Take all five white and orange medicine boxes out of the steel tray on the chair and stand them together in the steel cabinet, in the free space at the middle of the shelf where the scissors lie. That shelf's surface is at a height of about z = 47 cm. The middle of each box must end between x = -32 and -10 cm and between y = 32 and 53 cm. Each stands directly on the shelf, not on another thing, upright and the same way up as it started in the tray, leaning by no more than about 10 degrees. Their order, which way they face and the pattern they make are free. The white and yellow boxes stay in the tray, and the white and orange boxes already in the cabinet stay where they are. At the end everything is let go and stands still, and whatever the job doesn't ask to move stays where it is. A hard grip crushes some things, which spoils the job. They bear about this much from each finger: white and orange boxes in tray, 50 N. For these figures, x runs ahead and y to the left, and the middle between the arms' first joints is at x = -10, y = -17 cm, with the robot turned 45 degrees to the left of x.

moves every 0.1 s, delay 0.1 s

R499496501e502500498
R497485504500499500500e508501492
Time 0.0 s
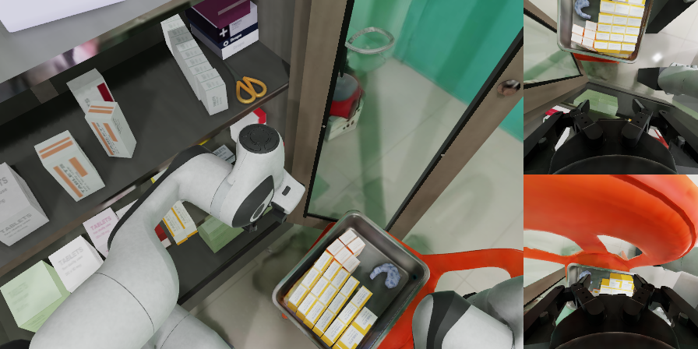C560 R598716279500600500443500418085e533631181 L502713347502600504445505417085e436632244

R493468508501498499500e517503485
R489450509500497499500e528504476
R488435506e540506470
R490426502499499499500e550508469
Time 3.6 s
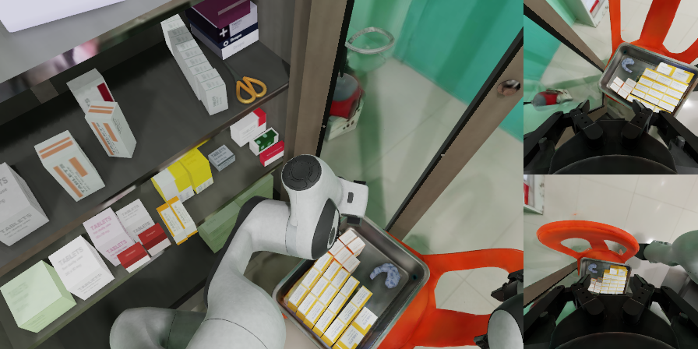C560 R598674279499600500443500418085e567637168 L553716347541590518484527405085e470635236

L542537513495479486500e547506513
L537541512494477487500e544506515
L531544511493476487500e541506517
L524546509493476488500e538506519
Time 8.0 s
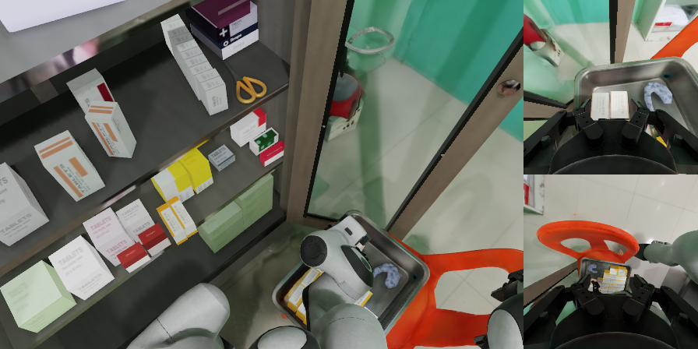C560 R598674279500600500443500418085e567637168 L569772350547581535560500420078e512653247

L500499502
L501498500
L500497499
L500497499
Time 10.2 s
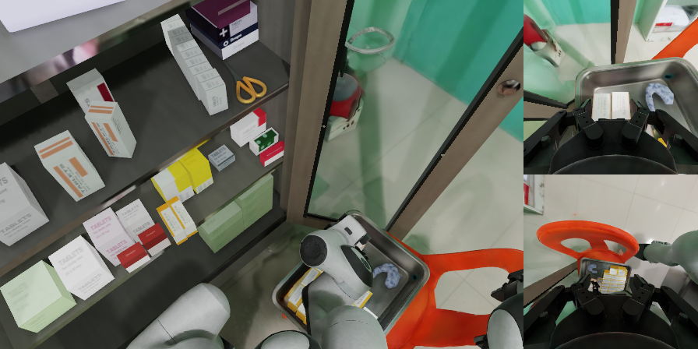C560 R598674279500600500443500418085e567637168 L569772350547581535561500420078e513654246

L500500500500500500460
L500499500500499500460
L500499501500499500460
L500499501500499500460
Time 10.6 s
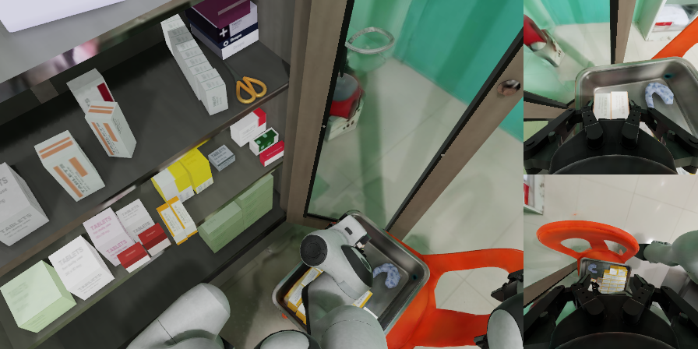C560 R598674279500600500443500418085e567637168 L569772350547581535560500420054e513654246

L500500500500499500460
L501485501500500501460
L502469502500500502460
L505445503
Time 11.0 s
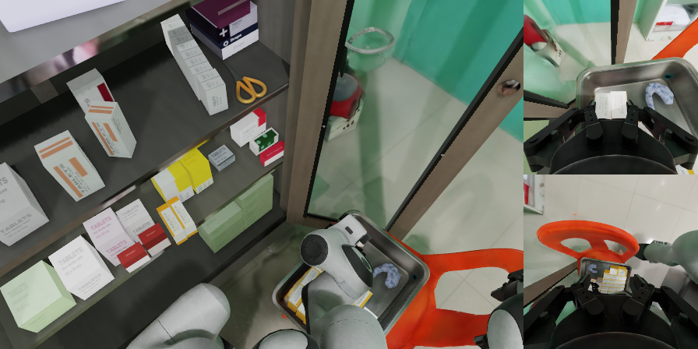C560 R598674279499600500443500418085e567637168 L569770351545582536560502420050e510650247

L508427503498500500490
L506421501496499498490
L503440498494499497490
L499447496493498496490
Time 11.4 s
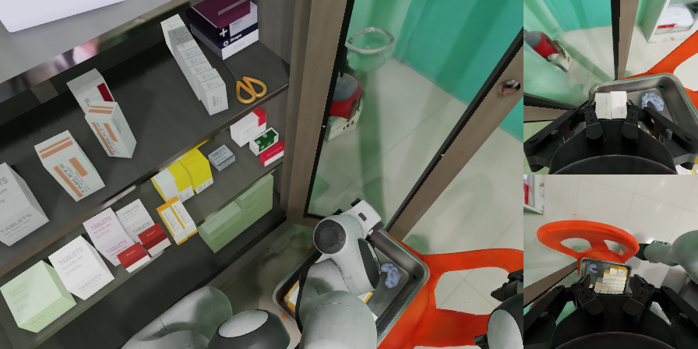C560 R598674279499600500443500418085e567637168 L571751354542582538561506421050e500640251

L496467493494499498490
L487458496495493498490
L479448498495489499490
L465442503495482498490
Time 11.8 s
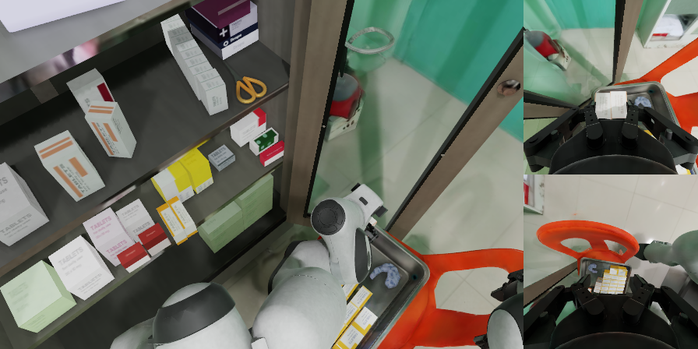C560 R598674279499600500443500418085e567637168 L569739354543584532563497422050e486632255

L453437508496477498490
L445439508497473498490
L441443506498472498490
L439444504498471498490
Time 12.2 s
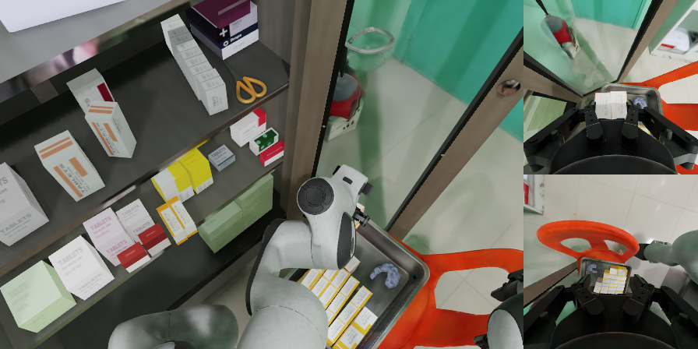C560 R598674279499600500443500418085e567637168 L555724357538587533580487441050e481637238

L440445503499471498490
L440442501499471499490
L441440500500471500490
L442438500500471502490
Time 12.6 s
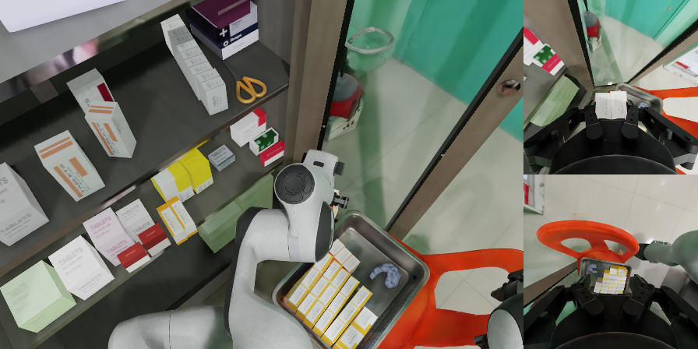C560 R598674279499600500443500418085e567637168 L539712359530588537592484464050e481645225

L442436501501471503490
L443435501501471504490
L445432500502471504490
L447431500502471505490
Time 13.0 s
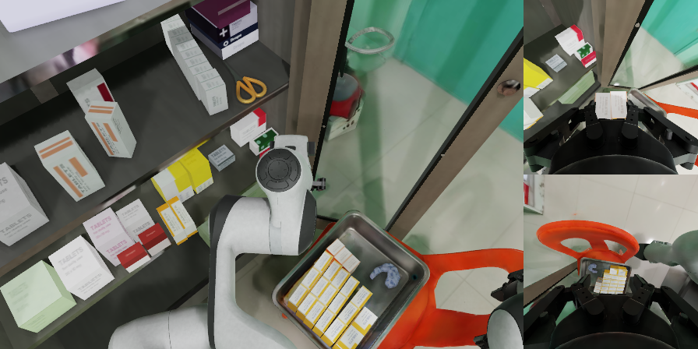C560 R598674279499600500443500418085e567637168 L520698360516590540599486492050e485654218

L449430499502472505490
L450430498501472506490
L451430497501472506490
L452430497501472507490
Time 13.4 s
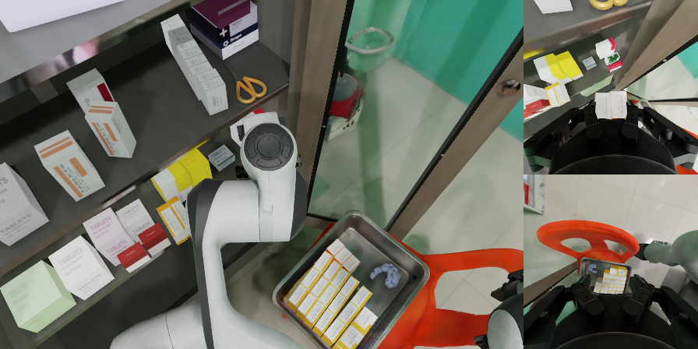C560 R598674279499600500443500418085e567637168 L500679360497591541597492524050e495659220

L453430497501472507490
L454430496501473508490
L455429496500473508490
L461435497500476507490
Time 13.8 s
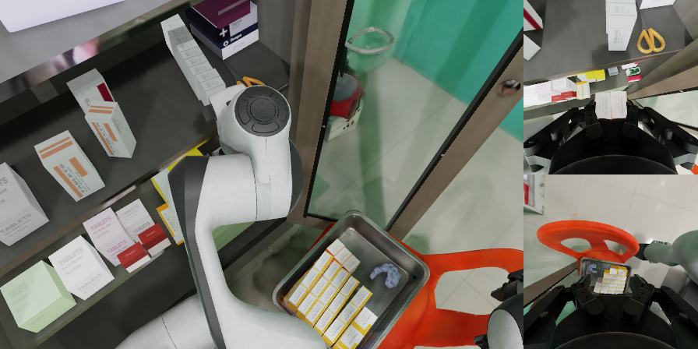C560 R598674279499600500443500418085e567637168 L482662360479590538586499551050e503658228

L467440498499478505490
L483456499500486503490
L496470499500492501490
L506481499
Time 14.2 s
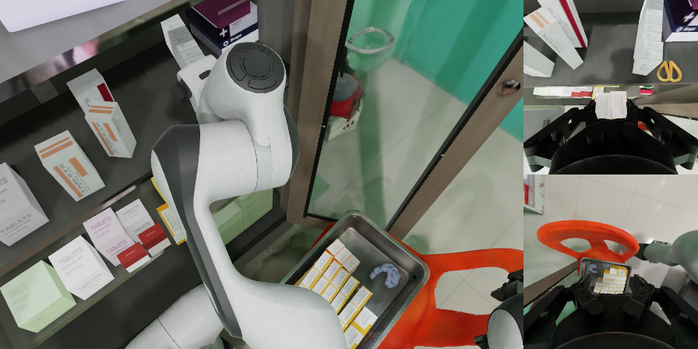C560 R598674279499600500443500418085e567637168 L472651360469589532576503565050e508655237

L510487497
L511489496
L511489496
L509490496
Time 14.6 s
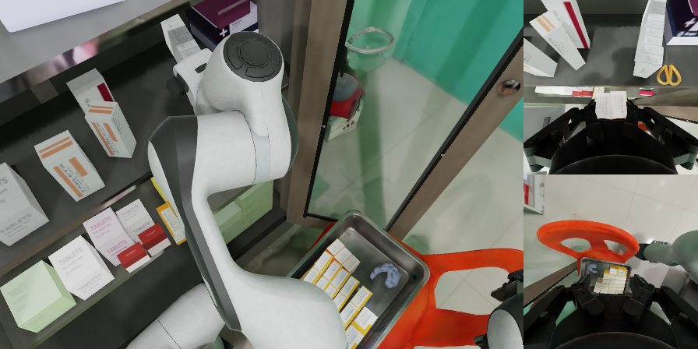C560 R598674279499600500443500418085e567637168 L472649360469590531575502567050e508653239

L506493498
L503497499
hold
L499502500
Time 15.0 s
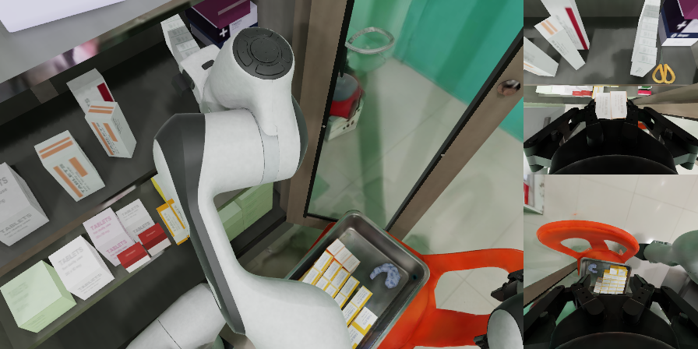C560 R598674279499600500443500418085e567637168 L475647359469589532575502566050e508653239

L499503500
L499502500
hold
hold
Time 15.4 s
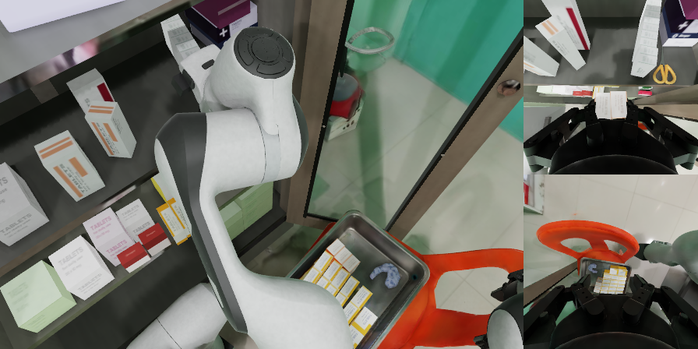C560 R598674279499600500443500418085e567637168 L474647359468589532574503567050e509654239

hold
hold
L500502500
hold
hold
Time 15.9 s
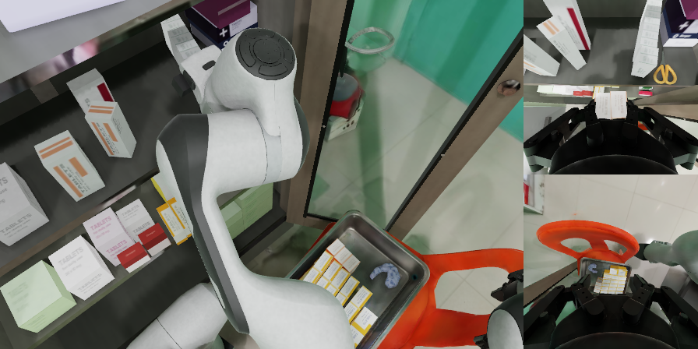C560 R598674279499600500443500418085e567637168 L474647359468589532574503567050e509654239

hold
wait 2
L492501510501501501490
L482503520502501502490
L472504531504501503490
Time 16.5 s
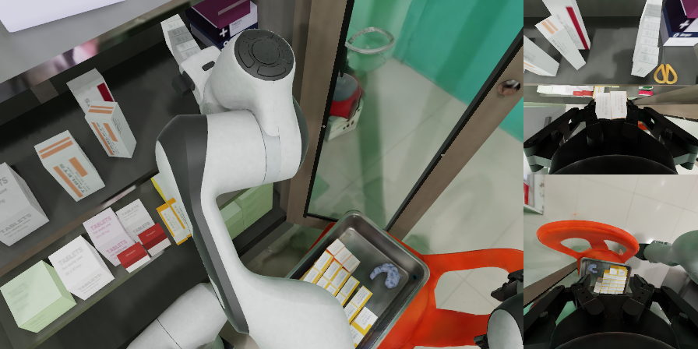C560 R598674279499600500443500418085e567637168 L474647359468589532575503567050e509654239

L466505538504501504490
L471505535503501503490
L471505536503501502490
L472504538503502502490
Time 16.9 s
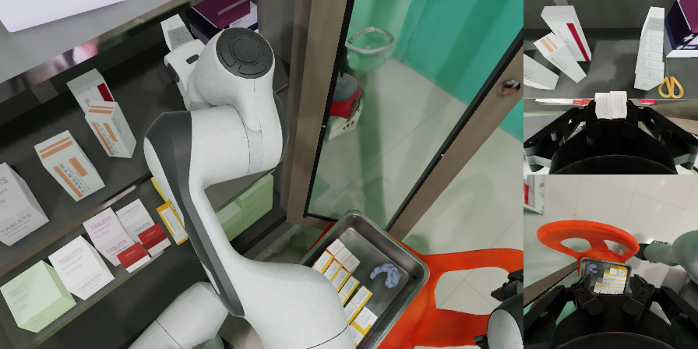C560 R598674279499600500443500418085e567637168 L465649367464586535575503567050e511653243

L477503533503502502490
L475504535503502502490
L474504536503502502490
L477503534503502502490
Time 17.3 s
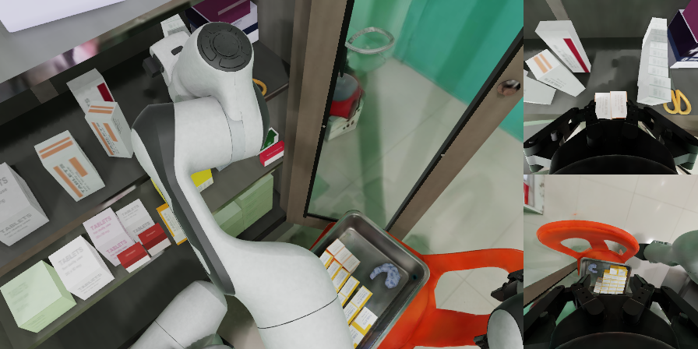C560 R598674279499600500443500418085e567637168 L457650376462584538575504566050e511650248

L478504532503502501490
L482504529503502501490
L485503526502502501490
L488503523
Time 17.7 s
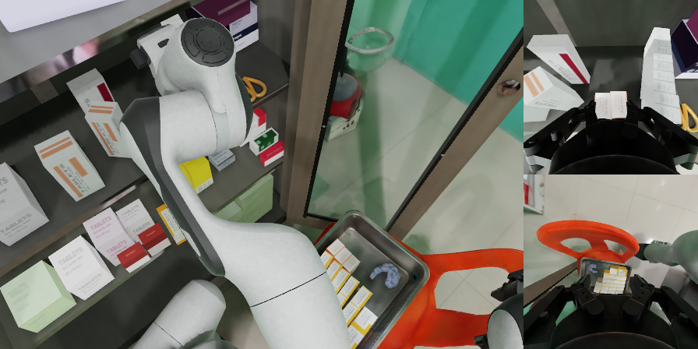C560 R598674279499600500443500418085e567637168 L449652384461582541575503566050e510648253

L491502520502501501490
L494501517
L496503515
L497505513
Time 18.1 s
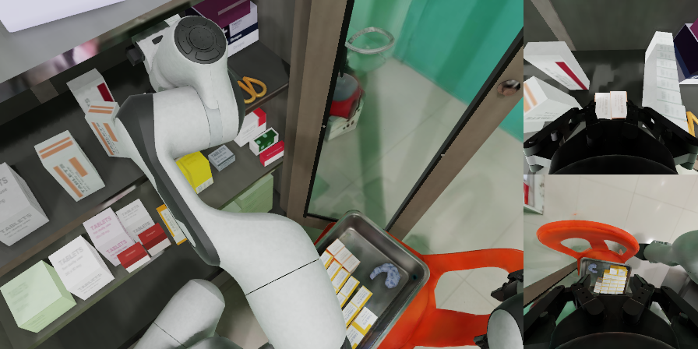C560 R598674279499600500443500418085e567637168 L446652386460582541575504566050e510646255

L497507512
L497508512
L498507512
L499505511
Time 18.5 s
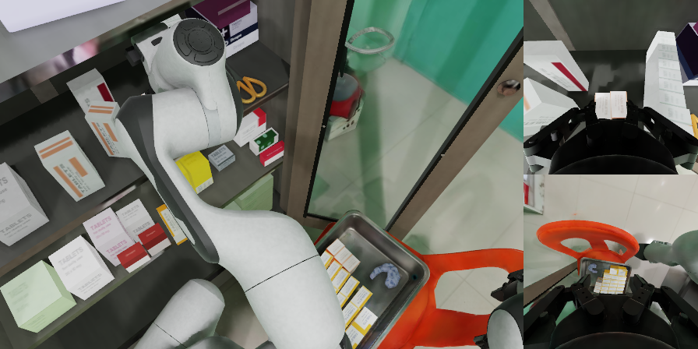C560 R598674279499600500443500418085e567637168 L445654388459581542575504566050e510646256

L500503510
L500503509
L501503509
L501503509
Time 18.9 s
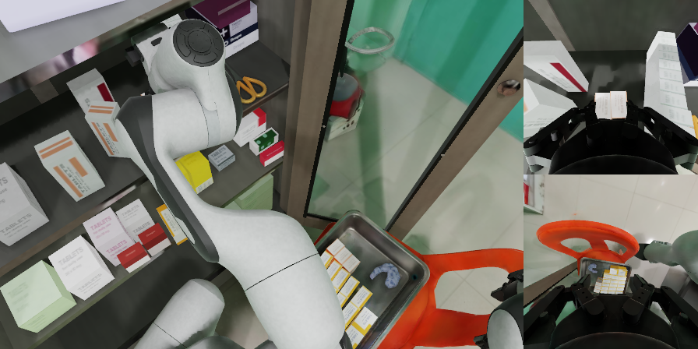C560 R598674279499600500443500418085e567637168 L445654388459581542575504566050e510646256

L501503508
L501503505
L501503503
L501503502
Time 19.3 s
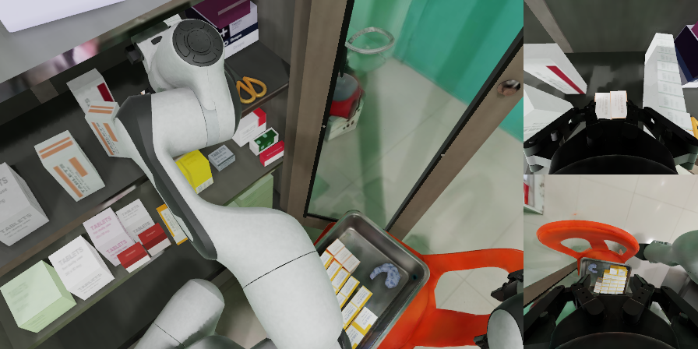C560 R598674279499600500443500418085e567637168 L445654390459581543576503565050e509646257

L501503501
L501503501
L502503500
L502503500500500500529
L502503500500500500529
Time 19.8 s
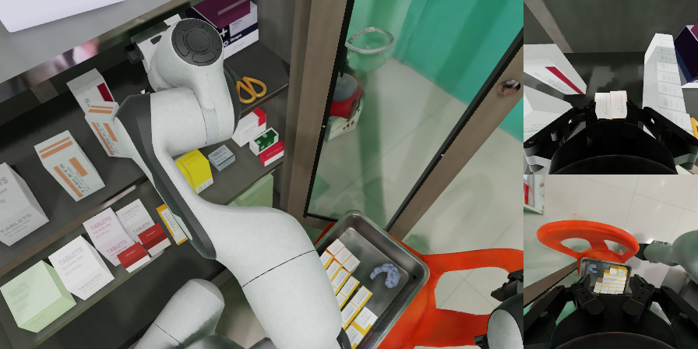C560 R598674279499600500443500418085e567637168 L445654390460581543576503565050e509645257

L502502499499500500529
L501500498500500500523
L508488487501500500514
L516478477501500500506
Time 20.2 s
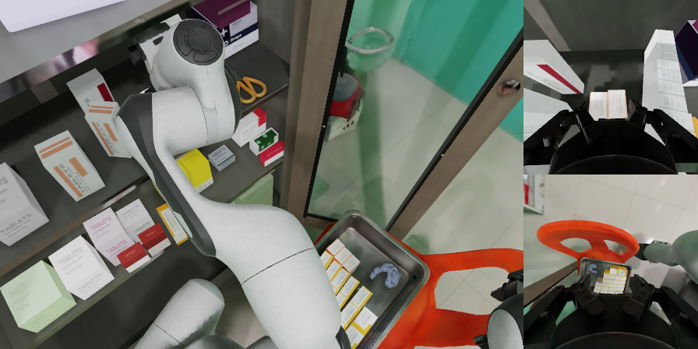C560 R598674279499600500443500418085e567637168 L445656391460581543576503565076e509645257

L525474466500502500500
L532473458500506500500
L534476456500508501500
L534483454499512501500
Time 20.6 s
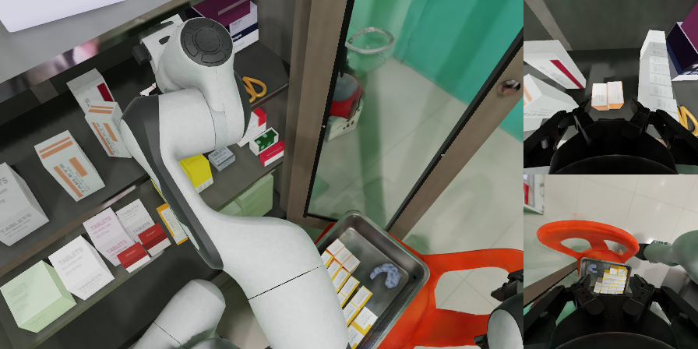C560 R598674279499600500443500418085e567637168 L451651385462581544578503563079e510648253

L533490453498515501500
L531496453497517500500
L531501453497518500500
L532503453497519500500
